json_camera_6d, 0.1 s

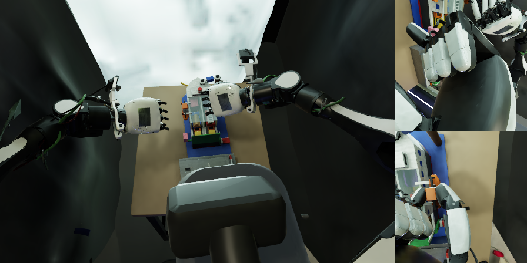R 82 -98 815, 0 38 93, 99 -14 5, 14, tips 44 93 64, 45 53 70, 22 75 5, 35 74 -9, 46 75 -28. L -150 -26 755, 3 53 85, 99 -11 3, 26, tips 39 -99 72, 39 -47 74, 22 -73 14, 35 -74 -2, 50 -73 -16. Camera 765, 1 -51 -86
{"right": {"position": [0.082, -0.098, 0.815], "rotation": [-0.151, -0.916, 0.371, 0.989, -0.141, 0.055], "gripper": 0.014, "thumb": [0.044, 0.093, 0.064], "index": [0.045, 0.053, 0.070], "middle": [0.022, 0.075, 0.005], "ring": [0.035, 0.074, -0.009], "little": [0.046, 0.075, -0.028]}, "left": {"position": [-0.150, -0.026, 0.755], "rotation": [-0.106, -0.843, 0.527, 0.994, -0.107, 0.028], "gripper": 0.026, "thumb": [0.039, -0.099, 0.072], "index": [0.039, -0.047, 0.074], "middle": [0.022, -0.073, 0.014], "ring": [0.035, -0.074, -0.002], "little": [0.050, -0.073, -0.016]}}

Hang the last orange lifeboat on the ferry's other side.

{"right": {"position": [0.074, -0.097, 0.815], "rotation": [-0.156, -0.917, 0.368, 0.988, -0.144, 0.058], "gripper": 0.000, "thumb": [0.044, 0.093, 0.064], "index": [0.045, 0.053, 0.070], "middle": [0.022, 0.075, 0.005], "ring": [0.035, 0.074, -0.009], "little": [0.046, 0.075, -0.028]}, "left": {"position": [-0.150, -0.026, 0.755], "rotation": [-0.106, -0.844, 0.526, 0.994, -0.107, 0.028], "gripper": 0.032, "thumb": [0.039, -0.099, 0.072], "index": [0.039, -0.048, 0.073], "middle": [0.022, -0.073, 0.014], "ring": [0.035, -0.074, -0.002], "little": [0.050, -0.073, -0.016]}}
